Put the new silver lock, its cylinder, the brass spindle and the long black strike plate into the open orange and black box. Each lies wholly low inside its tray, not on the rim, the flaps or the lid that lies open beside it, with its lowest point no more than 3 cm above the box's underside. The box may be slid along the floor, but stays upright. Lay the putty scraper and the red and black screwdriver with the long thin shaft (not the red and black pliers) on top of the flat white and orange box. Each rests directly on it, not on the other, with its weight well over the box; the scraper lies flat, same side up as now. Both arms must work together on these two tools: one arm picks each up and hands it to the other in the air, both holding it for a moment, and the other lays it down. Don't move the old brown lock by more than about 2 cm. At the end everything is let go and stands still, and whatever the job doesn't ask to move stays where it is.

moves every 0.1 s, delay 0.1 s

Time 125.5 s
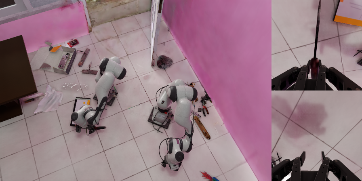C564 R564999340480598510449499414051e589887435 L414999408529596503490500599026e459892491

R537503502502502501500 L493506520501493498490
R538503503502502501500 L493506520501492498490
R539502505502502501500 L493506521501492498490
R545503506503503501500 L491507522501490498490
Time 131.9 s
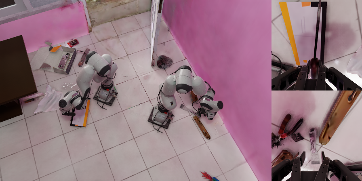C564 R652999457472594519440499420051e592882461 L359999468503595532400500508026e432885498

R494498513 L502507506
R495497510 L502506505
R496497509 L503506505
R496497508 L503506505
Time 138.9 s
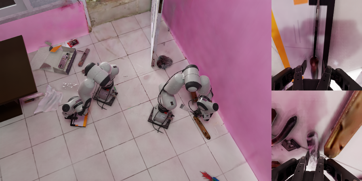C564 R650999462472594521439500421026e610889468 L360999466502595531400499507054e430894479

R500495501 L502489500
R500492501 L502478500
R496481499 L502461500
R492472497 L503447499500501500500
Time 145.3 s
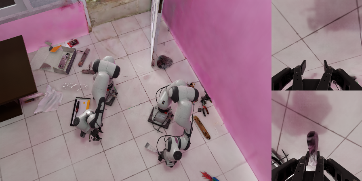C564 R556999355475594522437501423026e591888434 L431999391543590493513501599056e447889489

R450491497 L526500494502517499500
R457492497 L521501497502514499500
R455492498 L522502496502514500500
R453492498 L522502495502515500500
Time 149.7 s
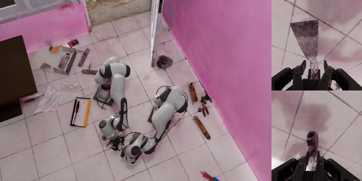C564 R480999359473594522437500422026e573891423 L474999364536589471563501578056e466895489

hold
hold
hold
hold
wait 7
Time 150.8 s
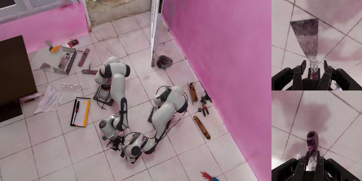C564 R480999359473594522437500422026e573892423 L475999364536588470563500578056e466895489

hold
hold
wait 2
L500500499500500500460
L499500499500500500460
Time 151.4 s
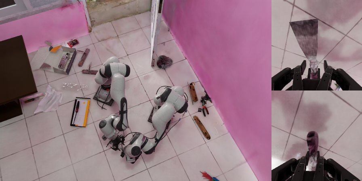C564 R480999359473594522437500422026e573892423 L475999364536588471563500578056e466895489

L499500499500500500460
L499500499500500500460
L500500500500500500467
R500499496 L502501500500500500473
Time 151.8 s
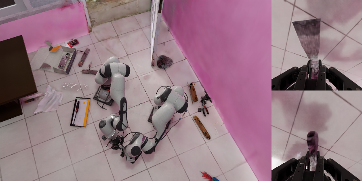C564 R480999360473594523437501422026e573892423 L474999364536588470563500578027e466895489

R500499496 L502501500500500500473
R500499497 L502501500500500500473
R500499496
R500499497
R500499497
R500499497
R500499497
R500499497
R500499497
R500499497
R500499497
R500499497
R500499497
R500499497
R500499497499499500524
R500499497499499500524
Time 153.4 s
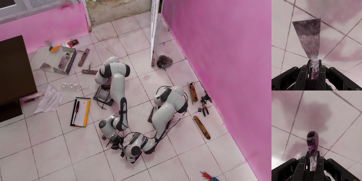C564 R480999360473594523437501422026e573892423 L474999364536588470563500578027e466895489

R500498497499499500524 L501500500
R502499501500500499516
R511493497501501498507 L486500508
R519486492 L472499516
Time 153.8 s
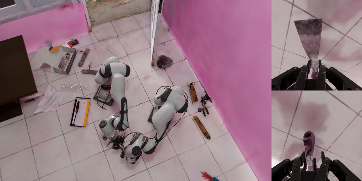C564 R480999358472594520438498421050e574892423 L475999365536588471562500578026e466895489

R518486493 L473498515
R524481491502502499500 L466496519498498500490
R526478490503502499500 L463494520497495499490
R529475489503503499500 L457495524497493500490
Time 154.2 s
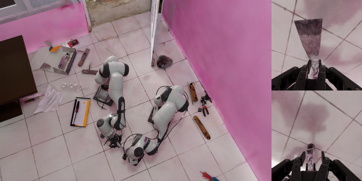C564 R485999352472594518439498421050e575891424 L468999369536589472563498577026e463893491

R523478493503503500500 L464495520497494500490
R513484500503503500500 L462497516498489499490
R504491507504502500500 L459499511498485499490
R499496511504502500500 L455501508498482499490
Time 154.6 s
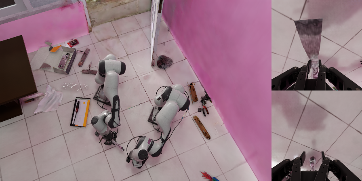C564 R492997347473595518439497421050e576890426 L459999374537589473560499580026e457890493

R498497512504502500500 L449502506498480499490
R499497512504502500500 L448502503498478499490
R499498511504502500500 L453502500498479500490
R500498509503502501500 L452505497498478501490
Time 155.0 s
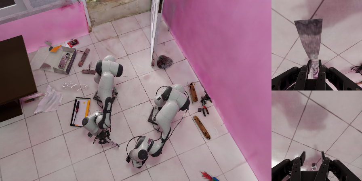C564 R492996348473594519438499421050e576890426 L445999379544588481544498590026e452890489

R500498505 L452508496498477502490
R500498502 L455510496499478503490
L452511497499477503490
L451512499499476502490
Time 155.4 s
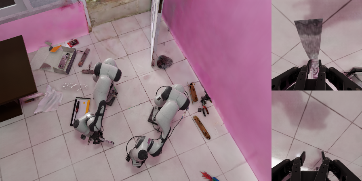C564 R492996350473594522437500422050e576890427 L432999381547587488526499597026e449893483

L457511499499478502490
L470511512499478502490
L484510525499477502490
L495508531499478501490
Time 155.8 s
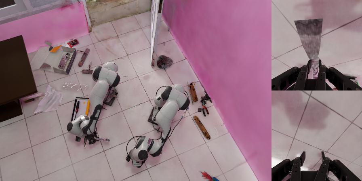C564 R492995350473594522437500422050e576890427 L421999385547588497507499600026e447897476

L500507538499477500490
L502506544499477499490
L503503545498479499490
L503501547498479498490
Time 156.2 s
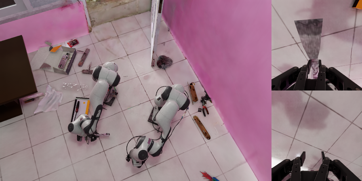C564 R492995350473594521437500422050e576890427 L421999394545589507489498599026e447897477

L503500549497478498490
L502500546497479498490
L489502541496478498490
L476503536496477498490
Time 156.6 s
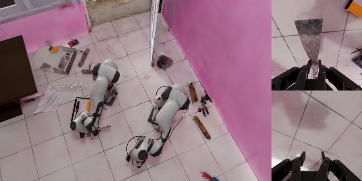C564 R492995350473594521437500422050e576890427 L423999409543588519467496594026e446893482

L471504527496480498490
L464504524496481498490
L460505523497480498490
L460504522498480498490
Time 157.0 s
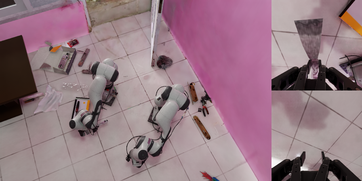C564 R492995350473594521437500422050e576890427 L416999418540588525449498586026e444892484

L458505525498479498490
L457507527499478499490
L460507526500479499490
L460508529500478499490
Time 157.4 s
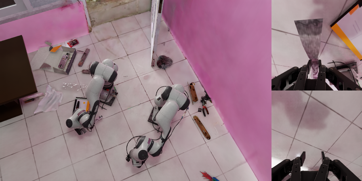C564 R492995350473594521437500422050e576890427 L407999425536588530436499577026e442892483

L459509530500478499490
L461508530500479499490
L460509531499478500490e493499500
L459510533498478500490
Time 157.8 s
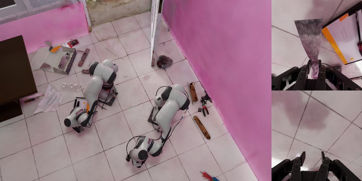C564 R492995350473594521437500422050e576890427 L396999435529588539421499561026e440892482

L462509531498479500490
L465508533497479499490
L468507533497479498490
L471506532497480498490
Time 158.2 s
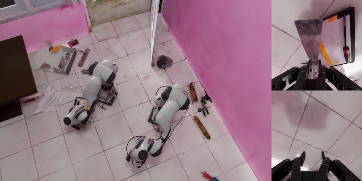C564 R492995350473594521437500422050e576890427 L387999444521587544412497547026e439892482

L479504523496485498490
L483503520496487498490
L486503517496488498490
L487503516497488498490
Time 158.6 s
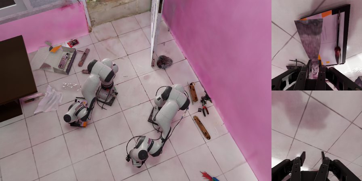C564 R492995350473594521437500422050e576890427 L381999453515587547406498533026e437890485

L489503514497489499490
L490502512497490499490
L491502510497491499490
L491502508497492499490
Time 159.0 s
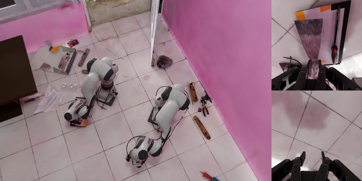C564 R492995350473594521437500422050e576890427 L378999457511587548403498525026e436889487

L491502508497493499490
L490502508497493499490
L491501506497494499490
L493501504497495499490
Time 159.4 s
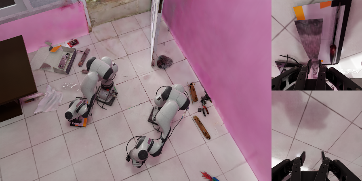C564 R492995350473594521437500422050e576890427 L377999461509587548402499520026e435888489

L494501501497496499490
L495501500497496499490
L495500499498496499490
L494500500498496499490
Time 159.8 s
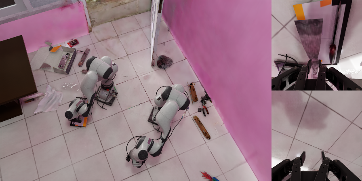C564 R492995350473594522437500422050e576890427 L377999461508587548402499519026e434888490

L495500500498497499490
L496500500
hold
hold
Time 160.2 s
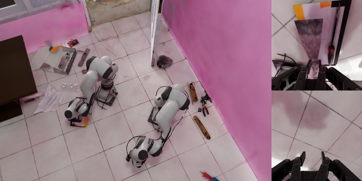C564 R492995350473594522437500422050e576890426 L375999461507588547401500516026e434887491

hold
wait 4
L500514501
L500525501
L500526502
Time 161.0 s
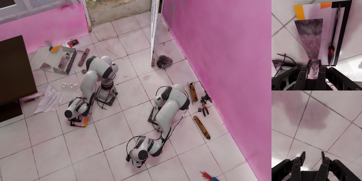C564 R492995350473594522437500422050e576890426 L375999461507588546401501515026e434887491

L499530502
L498530501
L498529500
L498527500
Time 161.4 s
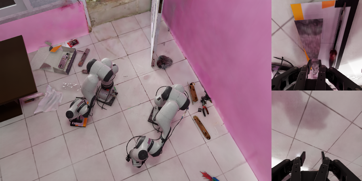C564 R492995350473594522437500422050e576890426 L376999462507589546401500514026e436890485

L498523500
L499520499
L499518498
L500517497
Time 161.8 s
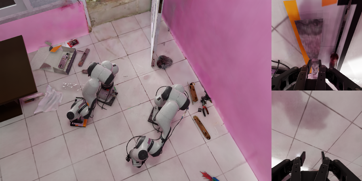C564 R492995350473594522437500422050e576890426 L376999463506588547401500514026e437893480

L500517496
L499516496
L499513496
L499511496
